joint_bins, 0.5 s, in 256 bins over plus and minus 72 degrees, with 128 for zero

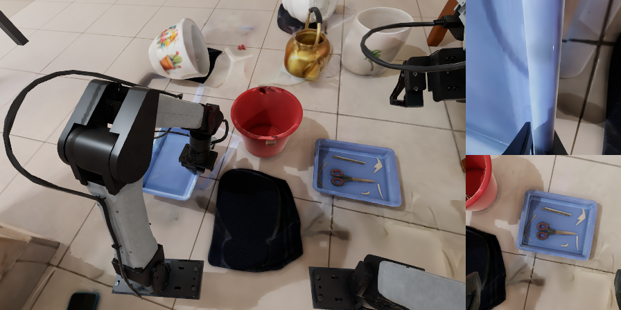R joints -13 77 97 -83 -5 -12, 275 -281 438, 46 -2 -89, 0 -100 2, 98. L joints -16 117 67 -50 -13 -7, 300 187 103, -11 26 -96, -18 -95 -23, 10. Camera -3 0 712, 51 11 -85, 6 -99 -9

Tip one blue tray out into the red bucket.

128 128 128 128 128 128 255 130 141 124 141 122 129 0
